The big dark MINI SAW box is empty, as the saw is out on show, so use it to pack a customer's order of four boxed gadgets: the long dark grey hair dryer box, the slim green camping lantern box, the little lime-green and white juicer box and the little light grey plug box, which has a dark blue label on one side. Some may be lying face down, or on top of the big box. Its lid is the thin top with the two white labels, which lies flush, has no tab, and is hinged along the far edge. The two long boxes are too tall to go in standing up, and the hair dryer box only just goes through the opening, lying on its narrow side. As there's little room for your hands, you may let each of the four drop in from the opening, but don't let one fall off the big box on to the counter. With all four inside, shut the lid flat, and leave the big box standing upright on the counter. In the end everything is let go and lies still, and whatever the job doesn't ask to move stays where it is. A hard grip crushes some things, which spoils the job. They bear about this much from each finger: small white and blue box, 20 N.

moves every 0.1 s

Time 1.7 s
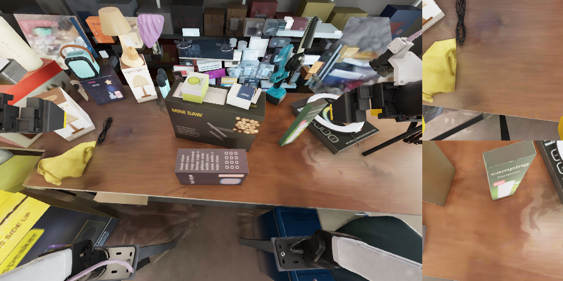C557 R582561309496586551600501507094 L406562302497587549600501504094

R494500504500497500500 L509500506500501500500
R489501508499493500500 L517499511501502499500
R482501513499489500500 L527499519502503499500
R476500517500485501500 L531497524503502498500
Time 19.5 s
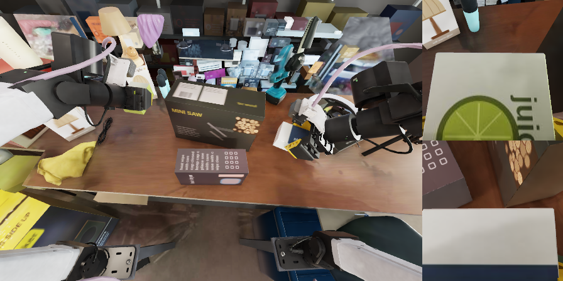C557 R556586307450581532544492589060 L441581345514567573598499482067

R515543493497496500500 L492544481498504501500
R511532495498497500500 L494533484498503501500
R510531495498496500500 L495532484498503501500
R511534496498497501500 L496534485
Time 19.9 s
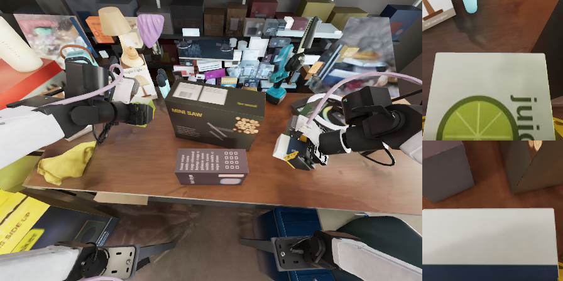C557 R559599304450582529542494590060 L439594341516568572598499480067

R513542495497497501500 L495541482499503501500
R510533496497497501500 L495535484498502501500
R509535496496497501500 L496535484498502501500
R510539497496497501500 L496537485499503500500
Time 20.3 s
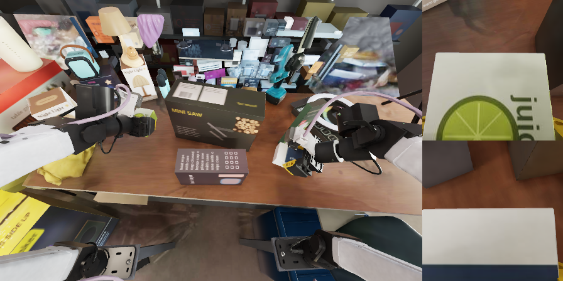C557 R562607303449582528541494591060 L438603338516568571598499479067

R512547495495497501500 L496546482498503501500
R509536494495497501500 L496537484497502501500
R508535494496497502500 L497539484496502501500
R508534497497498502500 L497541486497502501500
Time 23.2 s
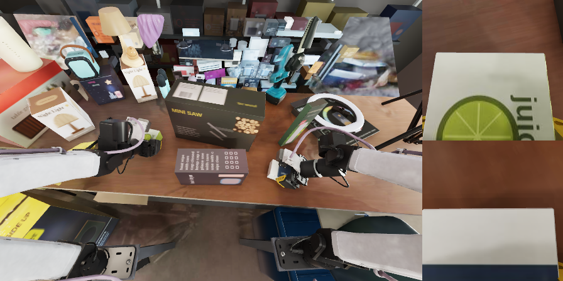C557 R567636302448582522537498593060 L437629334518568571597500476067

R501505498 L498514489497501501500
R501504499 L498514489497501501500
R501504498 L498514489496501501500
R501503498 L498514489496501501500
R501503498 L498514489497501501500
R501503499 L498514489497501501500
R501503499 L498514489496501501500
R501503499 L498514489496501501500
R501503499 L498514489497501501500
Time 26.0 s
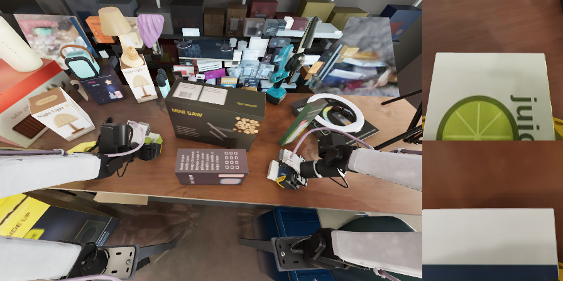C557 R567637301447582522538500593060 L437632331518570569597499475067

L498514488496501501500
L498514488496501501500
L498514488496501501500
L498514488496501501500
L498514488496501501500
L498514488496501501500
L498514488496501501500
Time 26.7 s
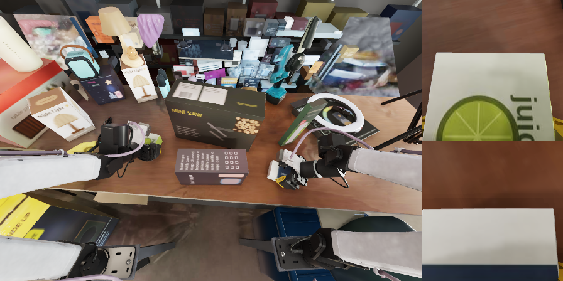C557 R567637301447582522538500593060 L437633331518571568597499475067

L498512490497501500500
L498509493
L498509493
L498509493
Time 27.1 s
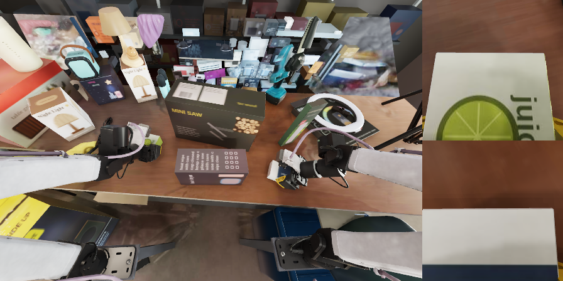C557 R567637301447582522538500593060 L437633330518571568597499475067

L498509493
R500501500499500500523 L498509493497500500515
R500500500499500500523 L498509493497500500515
R500500500500500500512 L498508495497499501508
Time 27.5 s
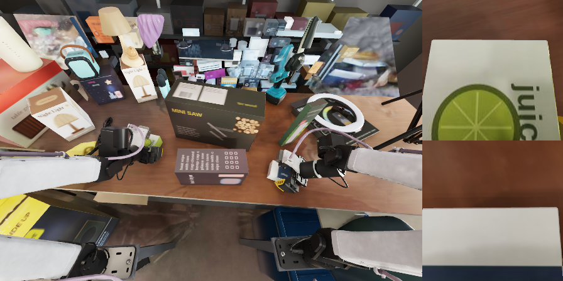C557 R567637301447582521538501593082 L437635329519572567597499474080

R501498501 L499503498
R501498501
R501498501
R501498501
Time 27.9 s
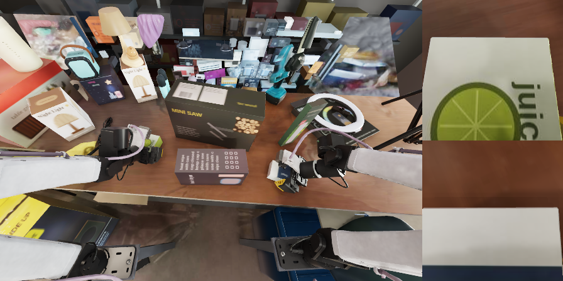C557 R567637301447582521537501593082 L437635329519572567597499474080

R501498501
R500489501 L499491499
R500479501 L500480500
R500464505 L501460504503499500500
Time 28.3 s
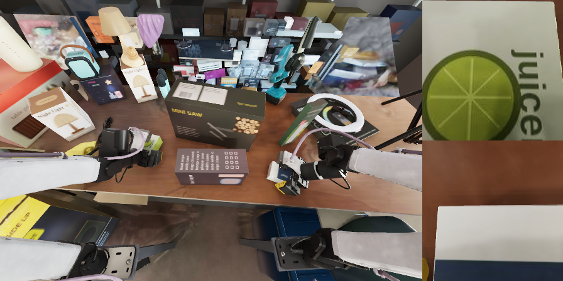C557 R566635298446582517537506593082 L436637324518578560597498475080

R501452512506500499500 L502441512507499499500
R492449514508498502500 L511434517508495494500
R482451512509496505500 L519437515506490490500
R470454509509494509500 L528446511502485486500
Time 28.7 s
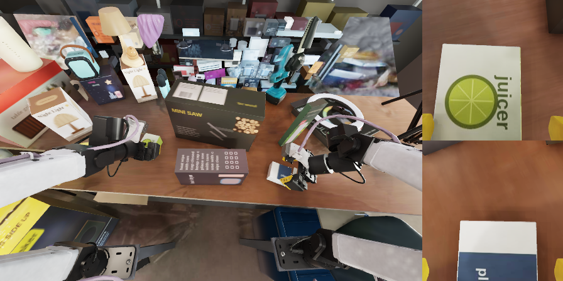C557 R564623299445581518535503594082 L439624325519578560597494478081

R460455507508493513500 L532451509500481483500
R456457506508492515500 L531454509499479482500
R455459505507493516500 L529456509499477482500
R465466504505495513500 L521462509502481485500
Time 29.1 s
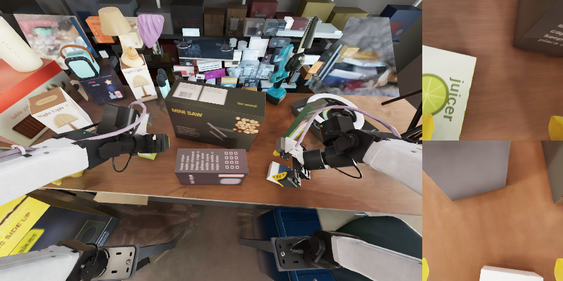C557 R553614299434573517527502596082 L449616324520580557598480495081

R465466503504494514500 L522462509502481485500
R462465504505493515500 L524463506499480484500
R468469503505494512500 L521465508501483486500
R466468503505494513500 L524466508501482485500
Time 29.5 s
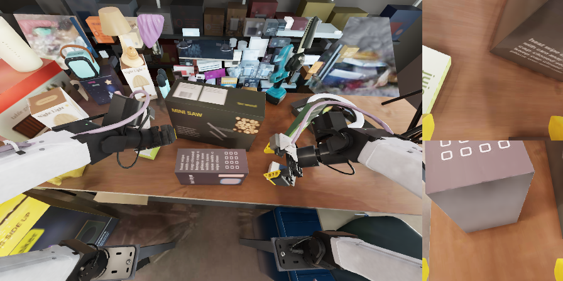C557 R544609298427567513521503598082 L455610324521580556595469508081

R462467503505493514500 L526469504498480485500
R460469503505491515500 L533467504496479483500
R461473502503491515500 L534467506496477481500
R465478501502492514500 L533469506495475481500
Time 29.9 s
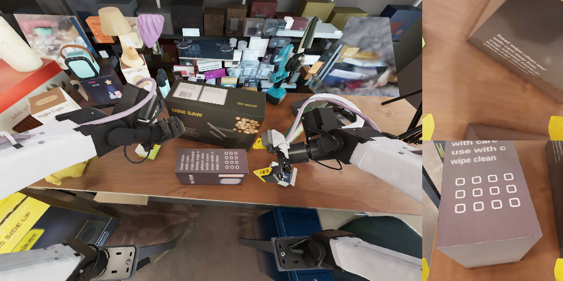C557 R533604299418556510511499599082 L466603323522582554586458529081

R467483500500492513500 L533471505495475481500
R472488499499493512500 L533472505494475481500
R476493497498494510500 L532473505494475481500
R484495495497495507500 L522478506497481486500
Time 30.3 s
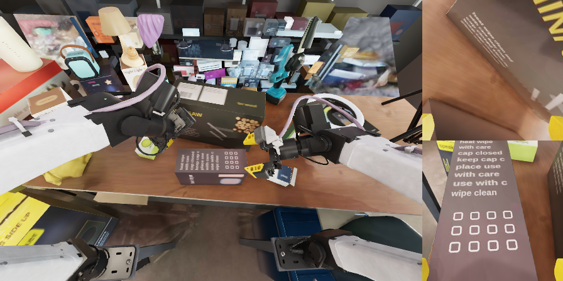C557 R526601301413549507506496600082 L476598323524583551571450549081

R486498493495496506500 L521481506497481487500
R487500494496496505500 L519484506496482489500
R487500494497496505500 L521484506496484489500
R489500493496496504500 L519485507497485489500
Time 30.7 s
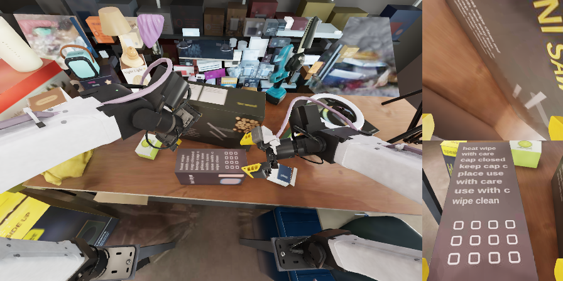C557 R524602301411546504503497600083 L481596323523584549558448562081

R491500493497497504500 L516486507498486490500
R492499493497497503500 L515488506498488492500
R492499493497497503500 L513489505498490493500
R492499493497497503500 L513489506499491493500
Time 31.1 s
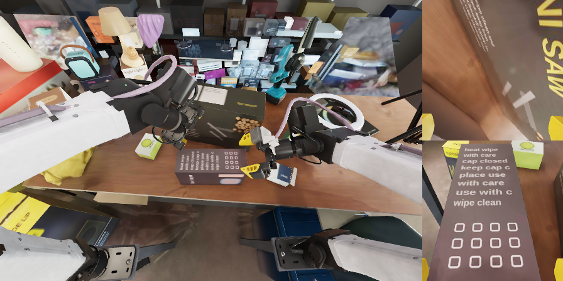C557 R523602301411545503503498600083 L484596324523585547548448570081

R492499494497497503500 L513489506499491493500
R492499494497497503500 L512489505499493494500
R492499494498497503500 L511490504499494495500
R492499494498497503500 L510489503500495495500
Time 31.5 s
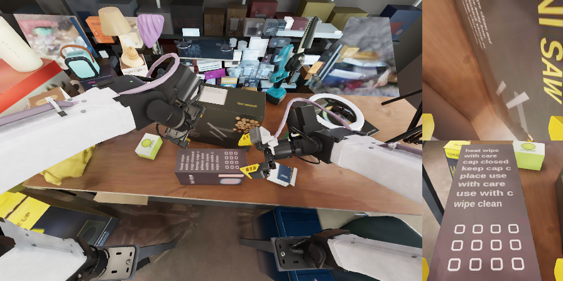C557 R523602301411545503502498600083 L486596325523585546543448574081

R492499494498497503500 L509489503501496496500
R493499494497497503500 L508490502501498497500
R494499494497498502500 L507490502501498497500
R494499494497498502500 L507490502502499497500
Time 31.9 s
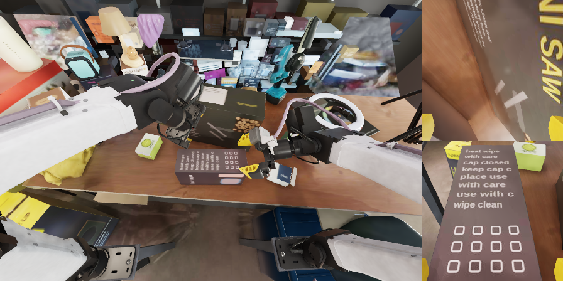C557 R522603301410544502502498600083 L486595325523586546540448576081

R494498494498498502500 L507490503502499497500
R494498494498498502500 L507490502502499498500
R494498494498498502500 L507490502502499498500
R494498494498498502500 L507490503502499498500
R494498494498498502500 L506490503502499498500
R494498494498498502500 L506491503502499498500
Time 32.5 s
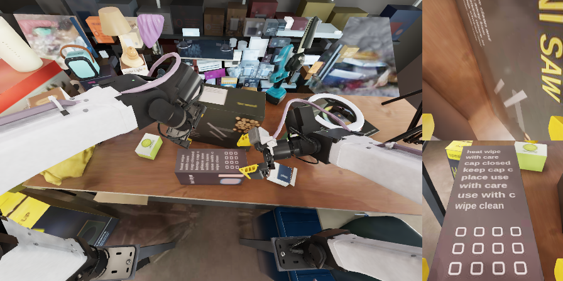C557 R522603300410544501501499600083 L487595325523586546540448576081

R496498495498498502500 L506491503502499498500
R497498497 L506490503502499498500
R499499498 L506491503502499498500
R499499499 L506490503502499498500
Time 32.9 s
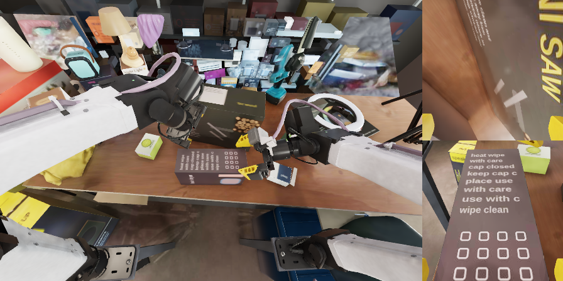C557 R521602300410543500500500600083 L487595325523586546540448576081

L506490502502499498500
L506490503502499498500
L505490503502499498500
L506490503502499498500
L505490503502499498500
L506490503502499498500
L506490502502499498500
L505490503502499498500
L505490503502499498500
L506491503502499498500
L506490503502499498500
R500499500501500500511 L507487504503499497460
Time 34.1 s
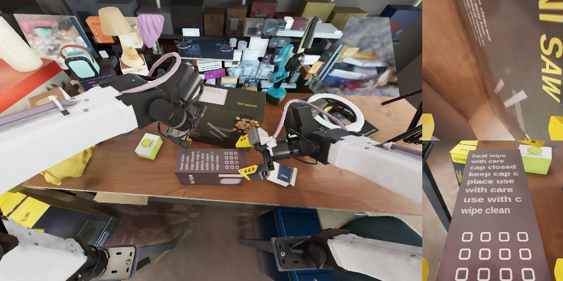C557 R521602299410543500500501600083 L487595325523586546540449576081

R500499500501500500511 L508483506504499496460
R500499500501500500505 L508483506504499496475
L508484505504499496492
R499506500 L507486504503499497500
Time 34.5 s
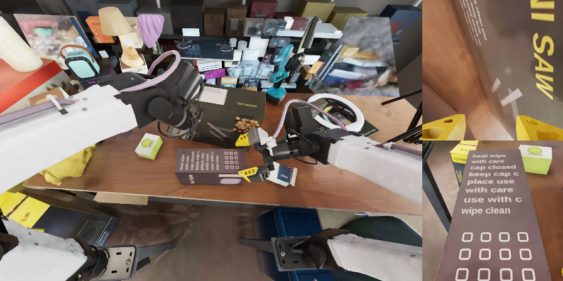C557 R521602299410543499500501600093 L487594325524585547540448575035

R498512500 L507486504503499497500
R497519499 L508486511503499497500
R496524497497501499500 L509488516503499497500
R496524498496501499500 L509491519502499497500
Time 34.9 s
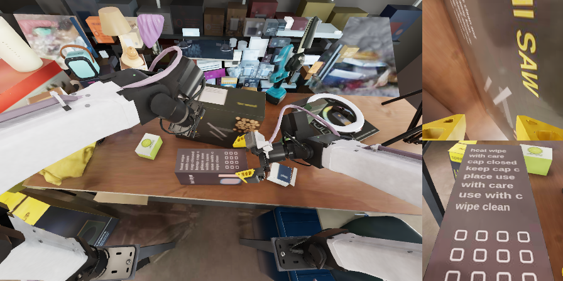C557 R519606300409541500499496600093 L488593327525584548539446574035

R496524498496501498500 L508493518
R497524499496502498500 L505493518
R497525499497502498500 L504493518501500499500
R498524499497502498500 L503491515
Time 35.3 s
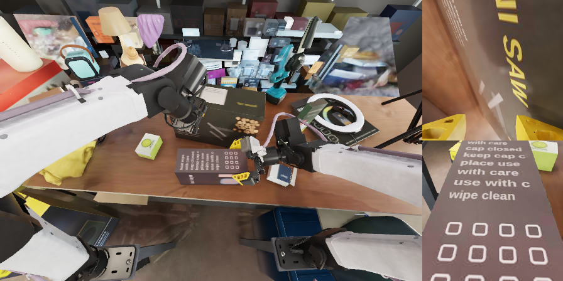C557 R517612300409540499498497600093 L490594331524585546539448576034

R498522500496502497500 L504491517
R500516500497503497500 L503489515503500499500
R501511501498503497500 L502487512503500499500
R502508500498503497500 L502482512504500498500
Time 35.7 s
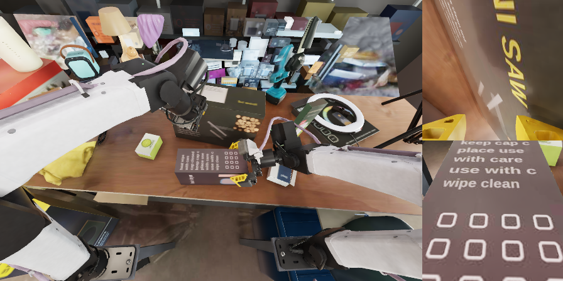C557 R516615299409541499498498600093 L490593332524586545540449576034

R502507501498502498500 L502477513506500497500
R503507501498502498500 L503470515508499496500
R503507501499502498500 L503467516509499495500
R502506501499502498500 L503463518512499494500
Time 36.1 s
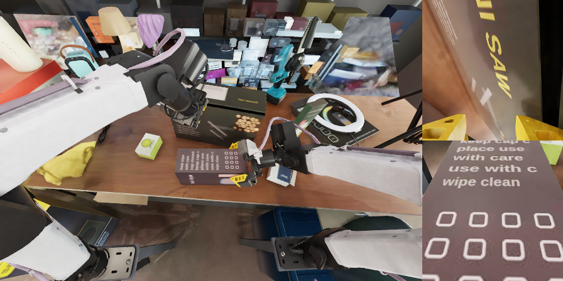C557 R516616299409541498498499600093 L491589333525585547539447575034

R502506501499502498500 L503462520513499493500
R503506501499502498500 L503457524516499492500
R503506501499502498500 L504450526519499491500
R502506501499502498500 L504445529520499490500
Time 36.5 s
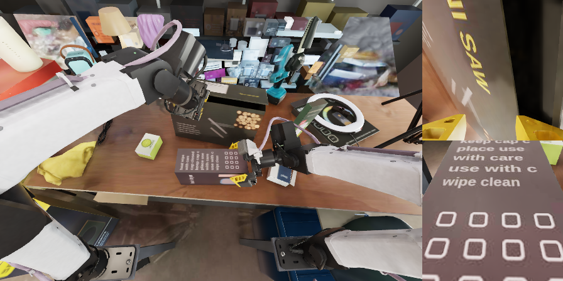C557 R516616299409541498498499600093 L492584338529579554536439570034

R503506501499502498500 L503442530521499490500
R503506501499502498500 L506440533522499490500
R503506501499502498500 L508444533522499490500
R502506501499502498500 L505459524516499493500
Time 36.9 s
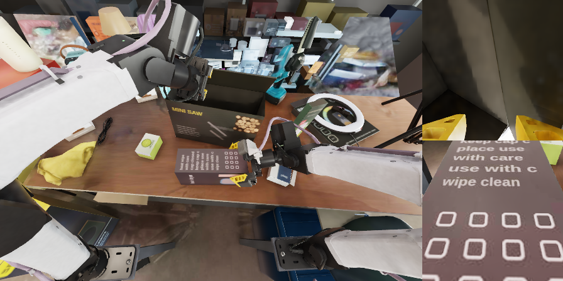C557 R516616299409541498498499600093 L496568348539560570527420554034

R502506501499502498500 L503469525514498495500
R502505501499502498500 L503469531514498494500
R503505501499502498500 L502469530514498494500
R502505501499502498500 L502471533513498495500
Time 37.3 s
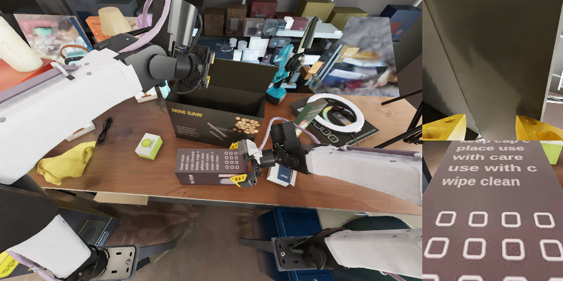C557 R516616299409541498498499600093 L498562357541549577522413544034

R502505501499502498500 L504472537514499495500
R502505501499502498500 L506477542513500495500
R502505501 L505484539510500496500
R502505501 L506487534508500496500
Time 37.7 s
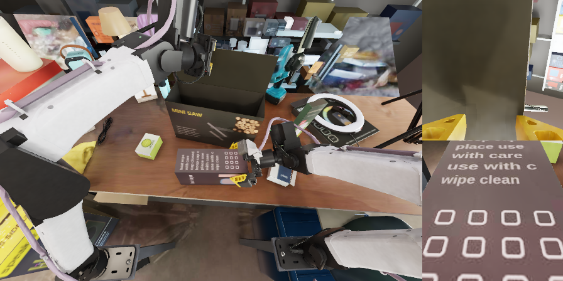C557 R516616299409541499498500600093 L500559368541540582518408536034

R502504501 L504487522507501497500
R502503501 L504487517506501497500
R501502501 L504487515506501497500
L504489516506501498500
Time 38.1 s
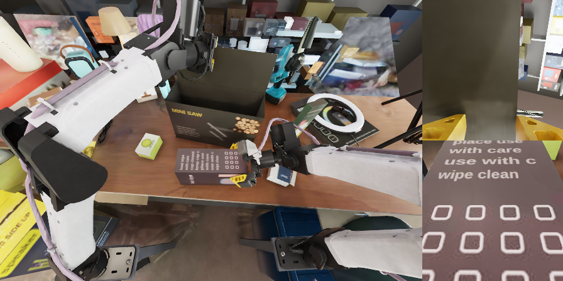C557 R517617299409542499499500600093 L501560375542536583516407533034

L503492515505501498500
L502492513504501498500
L501490510504501498500
L501489509504501498500
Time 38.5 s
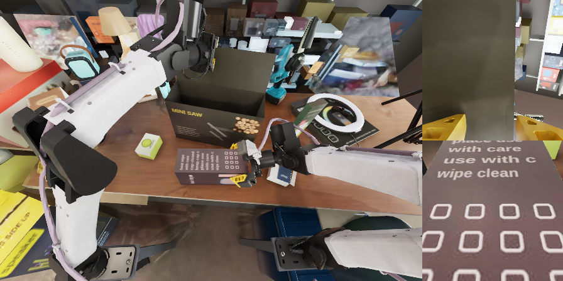C557 R517617300409542499499500600093 L502561378542535583516406532034

L501490509504501498500
L501492510504500498500
L501494509504500499500
L500493506503500499500
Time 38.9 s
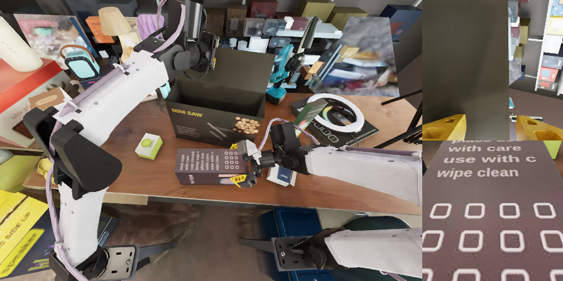C557 R517617300409543499499500600093 L503562380543535584516406531034

L500490505503500499500
L499488504504500498500
L499489503503500499500
L499490503503500499500
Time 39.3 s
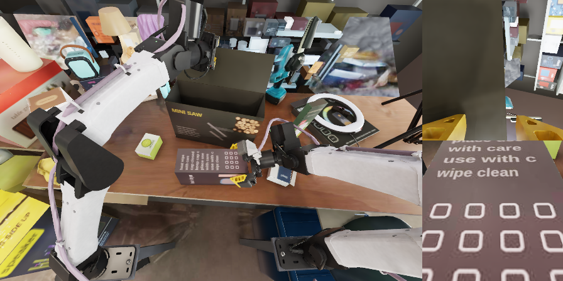C557 R517617300409542499499500600093 L503562381543534584515406530034

L498491503503500499500
L498491503503500499500
L499491502
L499491502
L499491502
L499491502
L499491502
L499492502
L499493502
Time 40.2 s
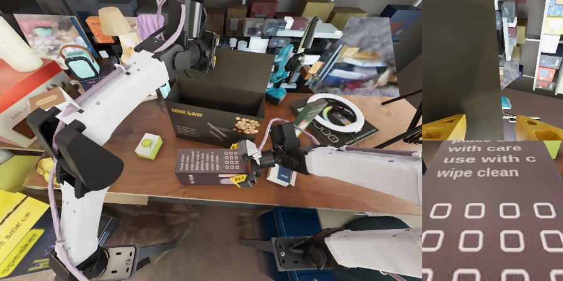C557 R517617299409543499499500600093 L503561381543533584515406529034

L499494501
L500494501
L500494500
L500494500
L500496501
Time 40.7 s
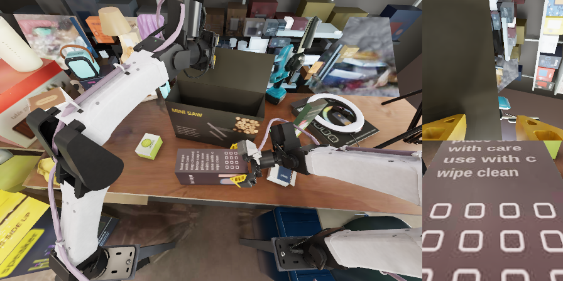C557 R517617300409543499499500600093 L502560381543532584515405529034

L500496501
L500496500
L501496500
L500496500
L500496500
L500496500
R500500499500500500468 L500496500
R500500500500500500468 L500496500
R500500499500500500478 L500496500
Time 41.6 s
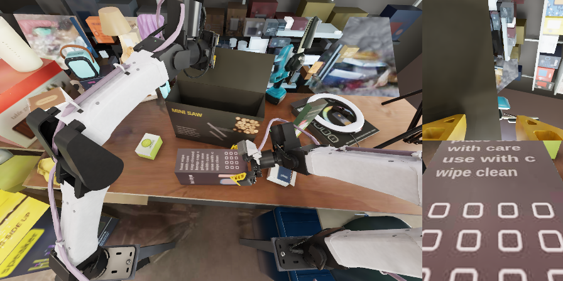C557 R517617300409542500500500600082 L502560381543532584515405529034

R500500499500500500480 L500496500
R500500500500500500480 L500496500
R501500500500500500480 L501497500
hold
